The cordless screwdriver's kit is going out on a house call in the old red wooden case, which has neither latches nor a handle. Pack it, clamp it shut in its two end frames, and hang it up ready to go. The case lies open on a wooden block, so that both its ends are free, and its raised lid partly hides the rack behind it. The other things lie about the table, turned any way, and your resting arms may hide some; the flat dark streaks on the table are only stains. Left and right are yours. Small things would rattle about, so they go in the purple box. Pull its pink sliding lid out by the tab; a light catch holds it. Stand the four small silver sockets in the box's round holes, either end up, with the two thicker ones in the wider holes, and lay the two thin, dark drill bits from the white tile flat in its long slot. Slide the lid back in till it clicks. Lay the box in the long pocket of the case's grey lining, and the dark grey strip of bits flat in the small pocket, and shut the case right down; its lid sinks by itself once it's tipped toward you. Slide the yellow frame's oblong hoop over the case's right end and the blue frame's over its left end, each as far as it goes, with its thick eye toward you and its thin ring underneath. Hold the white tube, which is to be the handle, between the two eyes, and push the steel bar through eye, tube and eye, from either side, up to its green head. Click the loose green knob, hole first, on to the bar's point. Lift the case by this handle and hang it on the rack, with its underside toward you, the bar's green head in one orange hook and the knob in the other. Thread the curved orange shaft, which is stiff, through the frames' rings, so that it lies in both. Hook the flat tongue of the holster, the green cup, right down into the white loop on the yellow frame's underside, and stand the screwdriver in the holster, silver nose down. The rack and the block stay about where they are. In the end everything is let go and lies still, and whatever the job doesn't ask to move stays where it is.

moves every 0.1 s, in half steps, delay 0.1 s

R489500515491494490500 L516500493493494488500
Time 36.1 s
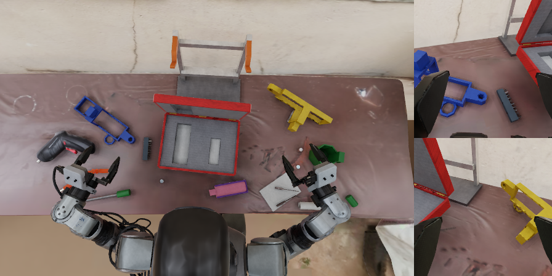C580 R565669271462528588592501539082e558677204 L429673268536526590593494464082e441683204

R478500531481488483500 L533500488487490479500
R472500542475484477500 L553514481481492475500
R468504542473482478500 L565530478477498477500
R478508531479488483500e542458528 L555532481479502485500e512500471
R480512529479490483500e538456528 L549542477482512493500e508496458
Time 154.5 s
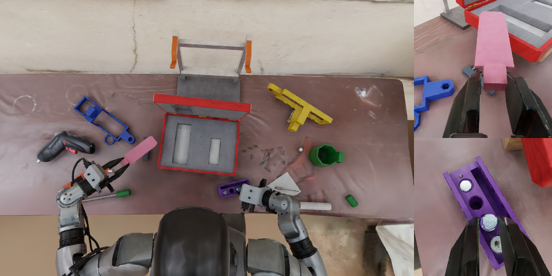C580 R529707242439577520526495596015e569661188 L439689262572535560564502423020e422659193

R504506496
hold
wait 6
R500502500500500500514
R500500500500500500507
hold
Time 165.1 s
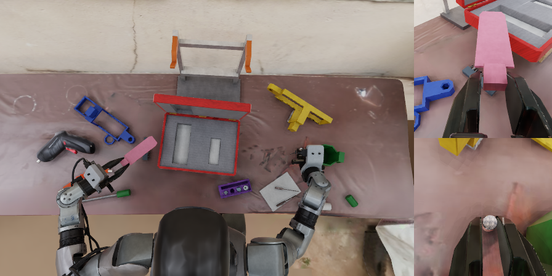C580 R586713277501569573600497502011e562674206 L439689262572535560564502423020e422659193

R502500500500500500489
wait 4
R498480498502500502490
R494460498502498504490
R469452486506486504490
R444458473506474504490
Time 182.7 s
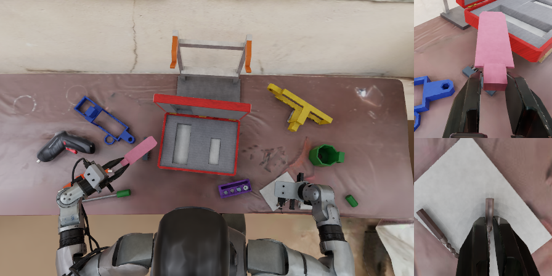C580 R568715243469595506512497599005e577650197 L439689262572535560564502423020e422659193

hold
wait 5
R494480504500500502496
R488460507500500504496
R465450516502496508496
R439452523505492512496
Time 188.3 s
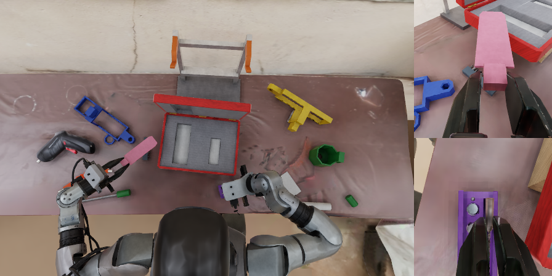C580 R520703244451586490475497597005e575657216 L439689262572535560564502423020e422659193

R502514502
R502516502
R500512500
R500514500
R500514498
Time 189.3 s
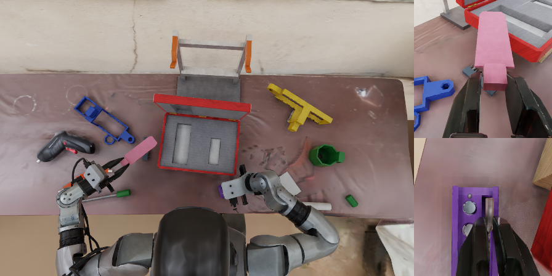C580 R520707244451586490475497597005e574658215 L439689262572535560564502423020e422659193

hold
R500500500500498500514
R500500500500498500513
R500500500500498500509
hold
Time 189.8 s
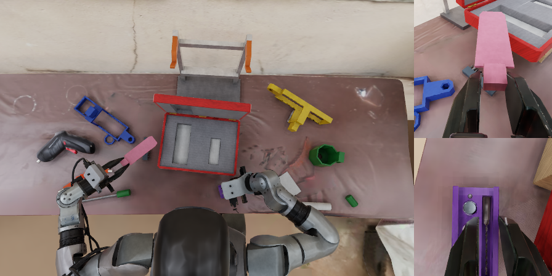C580 R520707244451586490475497597016e574658216 L439689262572535560564502423020e422659193

hold
hold
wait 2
R500478496
R500456492498498500500
R527448486498494498500
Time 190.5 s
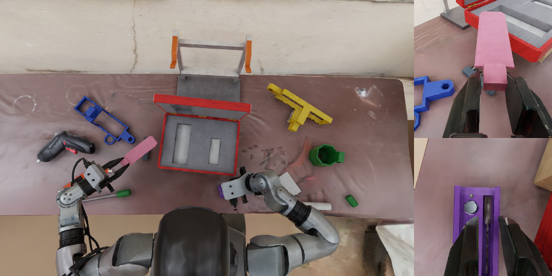C580 R520706244452587490474497596016e575657215 L439689262572535560564502423020e422659193

R551454483498490496500
R543470488500492496500
R544480494504490498500
R558490491504490496500
R575494488504488494500
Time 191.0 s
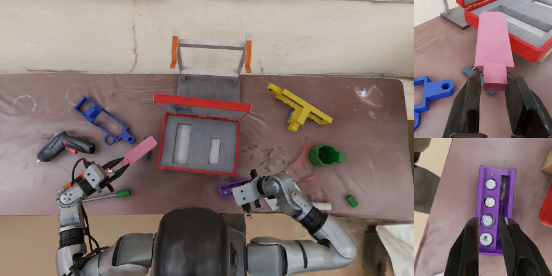C580 R530700240456589485468500595016e578648211 L439689262572535560564502423020e422659193

R574494494508488496500
R576496496512488495500
R578498496512488493500
R580496499514488491500
R584496499514488491500
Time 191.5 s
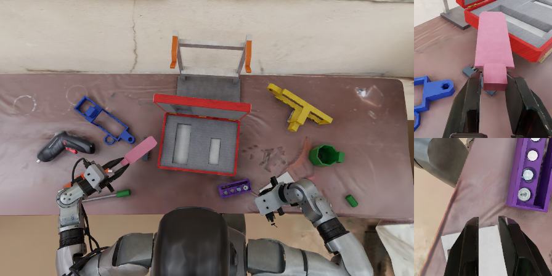C580 R547700235462591483460500592016e579638202 L439689262572535560564502423020e422659193

R582498493512490491500
R554498499510494493500
R544504498506496494505
R542508496504498494505e500494502
R544512494e500496502
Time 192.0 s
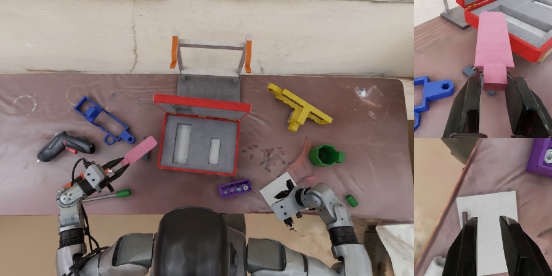C580 R560701234468594487454497589019e579638198 L439689262572535560564502423020e422659193

R538510494500500496500
R528510494
R524508495500500498500
R520508495
R518508495
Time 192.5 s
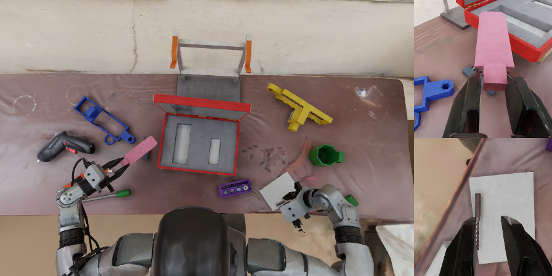C580 R567703233471595487452497588021e579638199 L439689262572535560564502423020e422659193

R518508495500500498500
R518508495
R516508497
R510506497
R506502498
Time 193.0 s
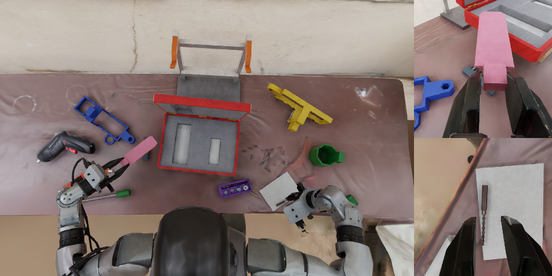C580 R570704232472595487451497587021e579639199 L439689262572535560564502423020e422659193

R504500498
hold
hold
hold
hold
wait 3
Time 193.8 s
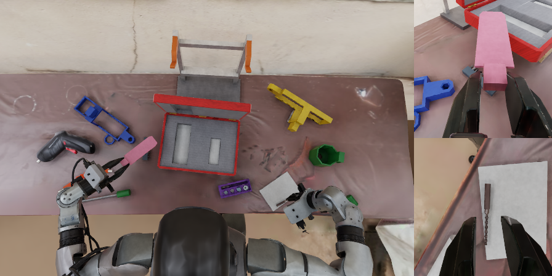C580 R570705232472595487452498587021e579639199 L439689262572535560564502423020e422659193

hold
hold
R496516500
R494530496
R498532494
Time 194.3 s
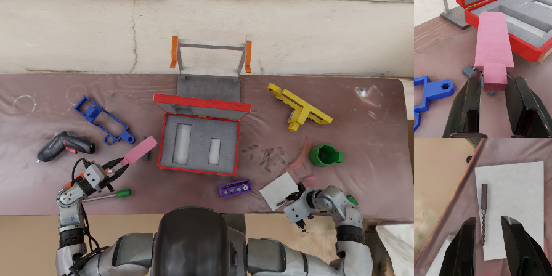C580 R569706233471595488452496588021e579640199 L439689262572535560564502423020e422659193

R499530488
R497528490
R495528490
R498520494
R498518492
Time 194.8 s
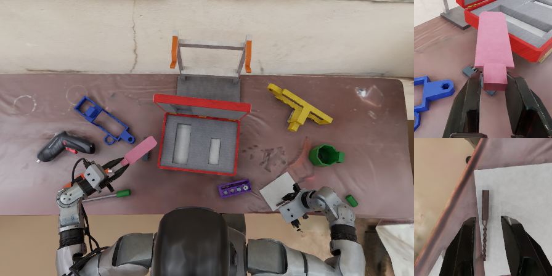C580 R568711232471595488452497588021e578644199 L439689262572535560564502423020e422659193

R498518494
R496520494
R498520494
R498516494
R500510494
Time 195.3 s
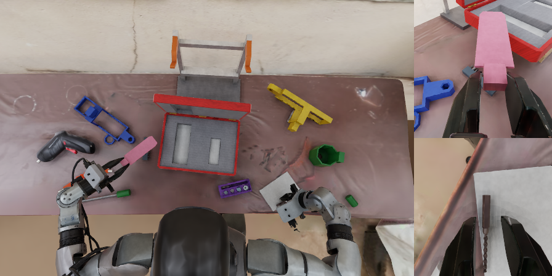C580 R568714231471595488452497588021e578647199 L439689262572535560564502423020e422659193

R500506496
R500504496
R500504496
R500504496
R500504496
R500504496
R500504496
R500504498
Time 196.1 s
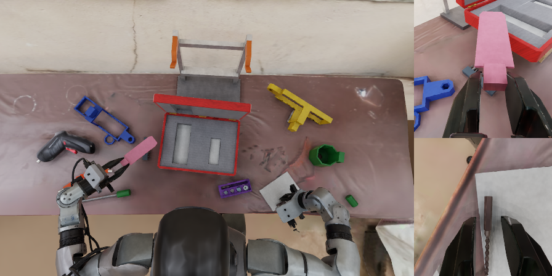C580 R568715231472595487452497588021e578647199 L439689262572535560564502423020e422659193

hold
hold
hold
hold
R498500498500500500479
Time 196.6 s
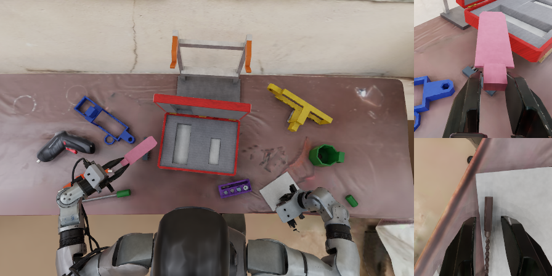C580 R568715231472595487452498588021e578647199 L439689262572535560564502423020e422659193

R498500498500500500479
R500500498500500500490
R498500500502500500495
R498500500502500500495
R498500502502500500495
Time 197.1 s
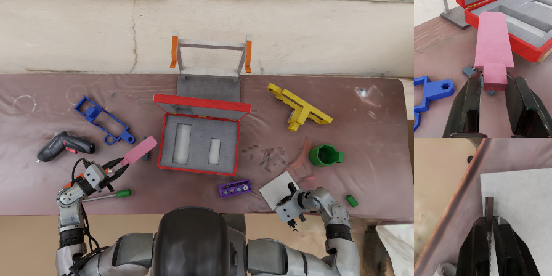C580 R568715231472595487452498588005e578647199 L439689262572535560564502423020e422659193

hold
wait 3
R494480504
R488462509500504500495
R463450522502508502495
R440452533502514506495
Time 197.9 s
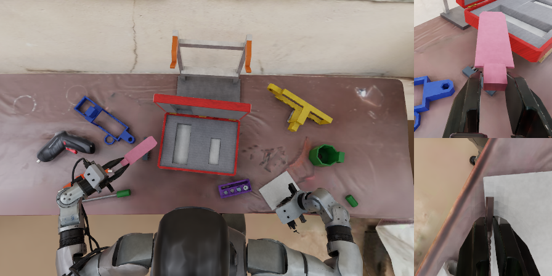C580 R567712231473595486453499588005e578645198 L439689262572535560564502423020e422659193

R438462532502512506495
R433466526498512506495
R429468520494510506495
R419466519492512508495
R444478507492508508495
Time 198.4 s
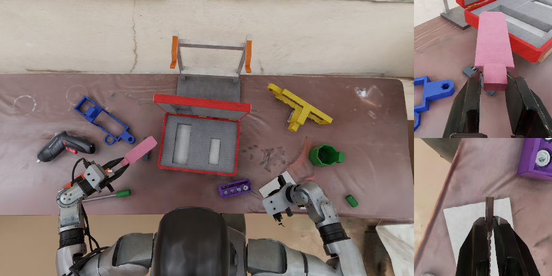C580 R553705237469594489460497592005e579643200 L439689262572535560564502423020e422659193

R442480503493508510495
R436480506491508513495e504496532
R418474509491508515495e502504542
R444484501491506511495
R442492499493508510495
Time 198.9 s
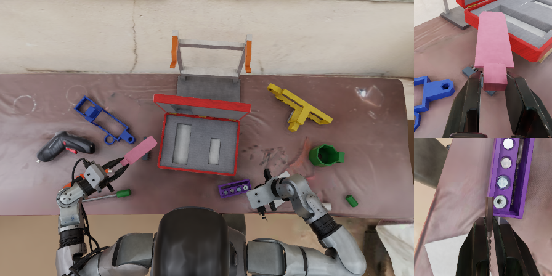C580 R539700241461591488466498594005e579644206 L439689262572535560564502423020e422659193

R440496507495510510495
R433494512497508510495
R452498503494506508495
R464502498494506504495
R470504502498506504495
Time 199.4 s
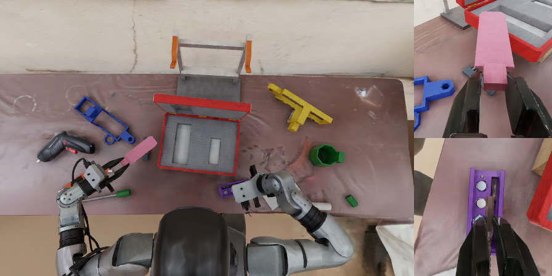C580 R527698243453588488472497596005e577651212 L439689262572535560564502423020e422659193

R470504506
R476504505500502502495e495510518
R482502505
R490506501
R494510498
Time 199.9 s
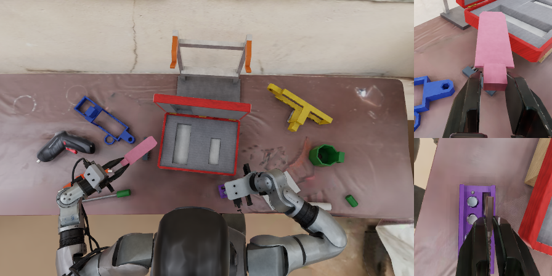C580 R522700244451587489475498597005e576654216 L439689262572535560564502423020e422659193

R496514500
R498514504504500502495
R498510504
R498504502
R496500502
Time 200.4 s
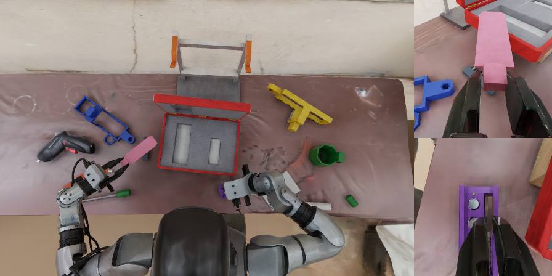C580 R522702244451586489476498597005e576655215 L439689262572535560564502423020e422659193

hold
hold
hold
R498498502
hold
hold
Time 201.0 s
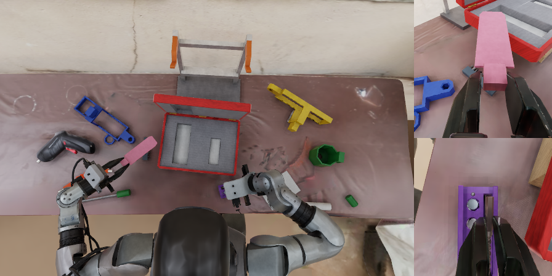C580 R521703244451586489476498597005e575655215 L439689262572535560564502423020e422659193

hold
hold
R498504502
R498510502
R498512502
R500514500
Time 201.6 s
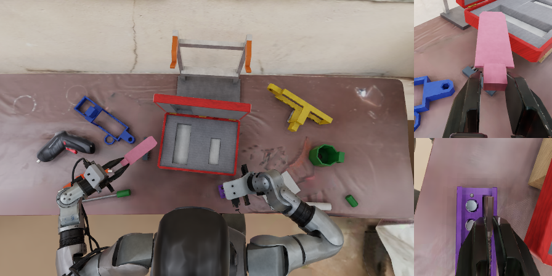C580 R521704244450586490475497597005e575656216 L439689262572535560564502423020e422659193

R500514500
R500510500
R502512500
R502514500
R500512500
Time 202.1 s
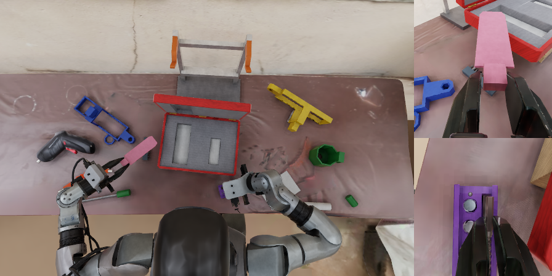C580 R521706245450586490475497597005e575657216 L439689262572535560564502423020e422659193

R500506498
R500500500
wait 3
R502500498
R504502496
R504500496
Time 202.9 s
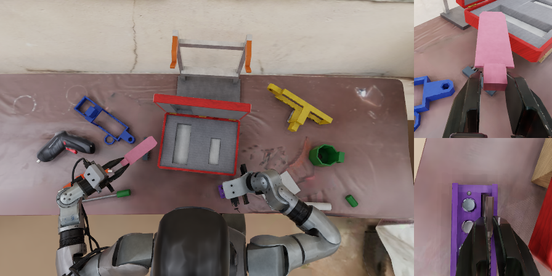C580 R521707245451586490475497597005e575657216 L439689262572535560564502423020e422659193

hold
hold
hold
hold
hold
hold
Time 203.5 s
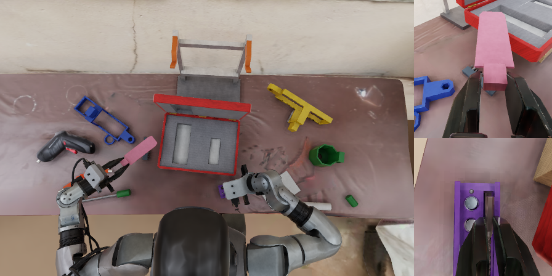C580 R521707244451587490475497597005e575657215 L439689262572535560564502423020e422659193

R500500500502500500514
R500500500500500500512
R500500500500498500509
hold
hold
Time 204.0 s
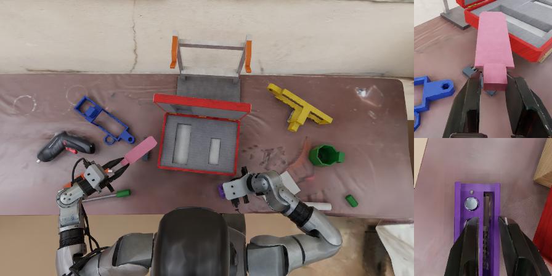C580 R521707244451586490475496597016e575657215 L439689262572535560564502423020e422659193

hold
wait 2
R500482498
R500462496500502500500
R505448484496504508518
R512444471495506516518
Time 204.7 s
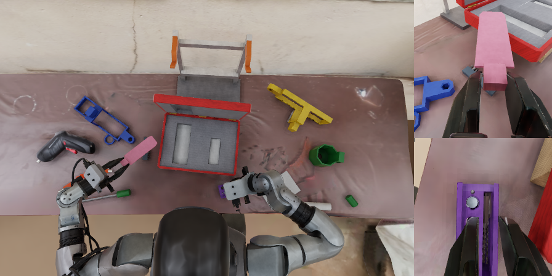C580 R522703244451587490475496597020e576655214 L439689262572535560564502423020e422659193

R527462478489506521527
R534474496487504523518
R533496516495500522527
R529510516499498518519
R523516515503498514510
